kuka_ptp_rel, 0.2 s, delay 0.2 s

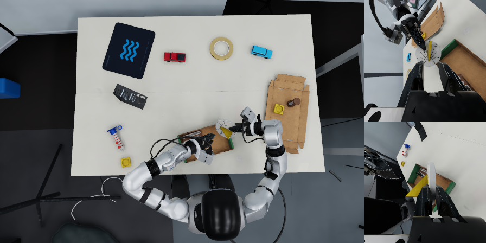R joints -60 -48 11 8 21 88 81, 306 -103 156, 8 80 -59, 62 -51 -60, 10. L joints -96 77 -84 -36 -35 9 -16, 261 -12 196, 30 -81 -51, -67 20 -71, 28. Camera 224 109 1222, 11 0 -99, -4 -100 0

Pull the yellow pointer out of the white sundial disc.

R: PTP_REL {A1 -0.28, A2 -0.55, A3 0.20, A4 1.26, A5 9.57, A6 -0.95, A7 -8.00}
R: GRIP(0.0)
L: GRIP(27.8)
